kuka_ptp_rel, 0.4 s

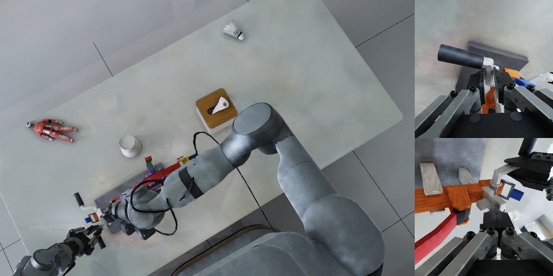R joints -4 84 -75 89 -56 -6 -46, 367 248 121, 34 51 -79, -23 86 45, 0. L joints -7 -15 92 -99 136 -7 -17, 329 291 79, 22 -45 -87, 90 44 0, 12. Camera 143 0 1365, 21 -12 -97, -48 -88 0

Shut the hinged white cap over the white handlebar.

R: PTP_REL {A1 -2.64, A2 2.24, A3 2.52, A4 -2.84, A5 -2.23, A6 1.86, A7 -1.14}
L: GRIP(0.0)
